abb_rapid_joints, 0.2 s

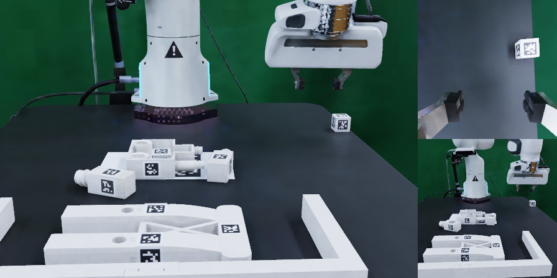R joints 29 3 24 -164 27 157 78, 183 259 108, -26 2 -97, 12 99 -1, 55. Camera 1068 -26 277, -95 9 -29, 9 100 0
MoveAbsJ [29.4,3.0,23.7,-163.8,27.0,156.5,78.2], vmax, fine, tool0;
g_MoveTo 54.8;

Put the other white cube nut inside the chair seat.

MoveAbsJ [35.4,12.2,25.9,-158.9,26.4,163.6,89.1], vmax, fine, tool0;
g_MoveTo 56.1;
